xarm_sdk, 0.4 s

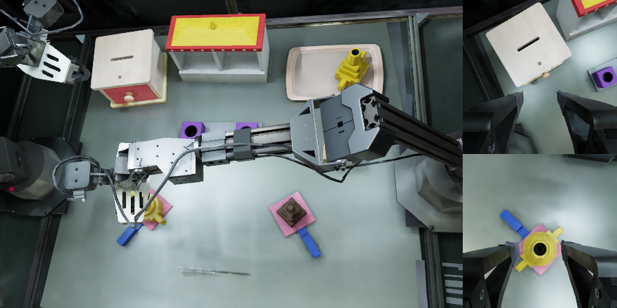R -72 170 122, -7 49 -87, 99 15 0, 44. L 164 276 231, 39 -18 -90, -43 -90 0, 40. Camera -241 -192 854, 33 20 -92, 7 -98 -18
right.set_servo_cartesian([-71.8, 170.4, 122.4, -180.0, -29.8, 98.4])
right.set_gripper_position(580)
left.set_servo_cartesian([164.5, 276.2, 231.2, -179.8, -25.3, -25.3])
left.set_gripper_position(537)

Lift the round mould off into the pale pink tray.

right.set_servo_cartesian([-71.8, 169.9, 110.4, -179.8, -29.7, 94.9])
right.set_gripper_position(584)
left.set_servo_cartesian([164.5, 276.3, 231.1, -179.7, -25.2, -25.4])
left.set_gripper_position(540)
